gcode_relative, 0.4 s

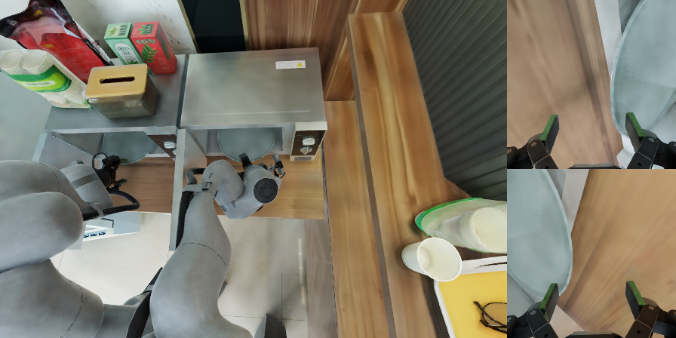R 575 241 65, 27 45 -85, -44 -73 -53, 85. L 294 692 61, 55 18 -81, 78 24 58, 84. Camera 366 -9 956, 24 25 -94, 55 -83 -8

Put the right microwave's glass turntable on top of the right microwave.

T1 G91 G1 X32.8 Y-3.8 Z1.0 A11.4 B-6.1 C3.9 S70.3
T2 G91 G1 X10.5 Y12.6 Z1.5 A4.2 B-13.7 C2.0 S66.2
